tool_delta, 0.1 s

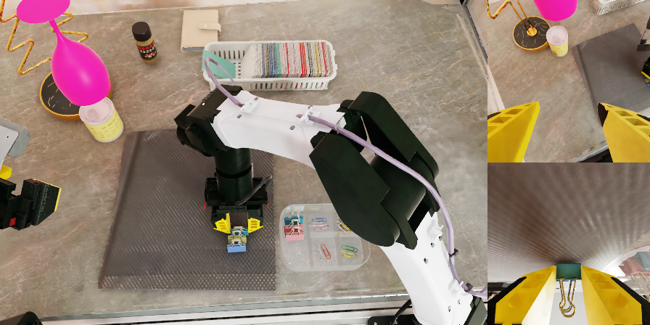R -15 679 217, 5 90 -44, 100 -4 3, 31. L -328 537 239, 22 82 53, 93 -1 -37, 80. Camera 703, -1 89 45, 100 1 0

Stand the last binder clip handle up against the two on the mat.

R504494498504503499494 L500500500500500500501
